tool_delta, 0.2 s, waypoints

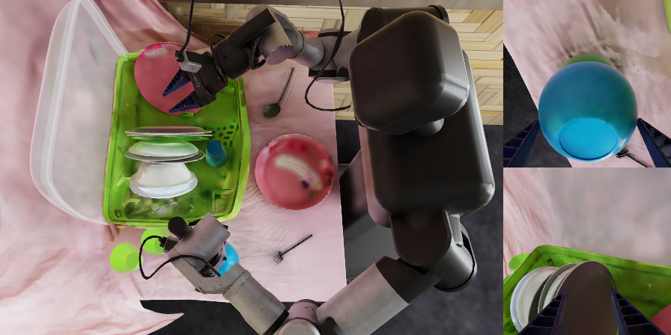R -199 964 451, -85 36 -39, -38 11 92, 48. L -96 1165 94, 0 100 -1, 29 0 96, 103. Camera 1261, 0 96 28, 100 0 0

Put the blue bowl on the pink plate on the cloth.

R485487490508494503478 L499503480496501500460
